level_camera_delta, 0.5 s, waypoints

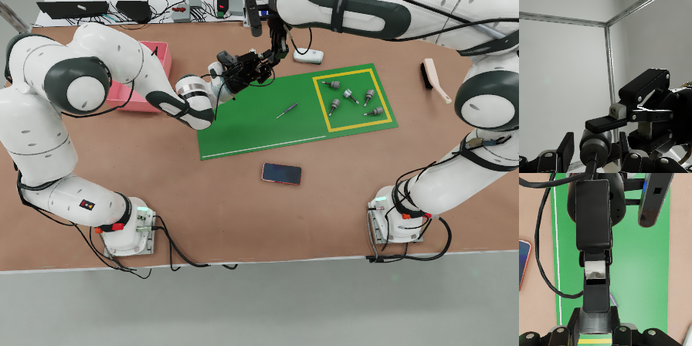R 57 642 601, -4 100 -1, -19 0 98, 31. L 46 652 600, 82 -54 17, -53 -84 -11, 46. Camera 1018, 1 95 31, 100 -1 0

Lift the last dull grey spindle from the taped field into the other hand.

R497501502500499500470 L500499500500500500499
